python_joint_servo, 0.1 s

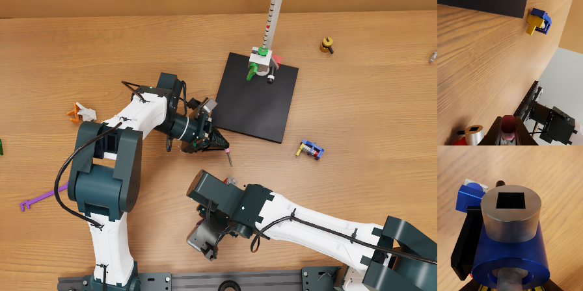R joints 61 93 54 -34 -3 -84, 160 49 75, 11 30 -95, 56 77 30, 28. L joints -14 124 78 -50 61 -3, 320 19 79, -25 -85 -47, 4 -49 87, 11. Camera 34 43 928, 32 -1 -95, -3 -100 0
right.servo_j([1.068, 1.619, 0.950, -0.588, -0.059, -1.467])
right.gripper.move(0.028)
left.servo_j([-0.241, 2.157, 1.358, -0.872, 1.072, -0.060])
left.gripper.move(0.011)

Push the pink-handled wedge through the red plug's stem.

right.gripper.move(0.000)
left.servo_j([-0.241, 2.153, 1.331, -0.867, 1.050, -0.066])
left.gripper.move(0.000)
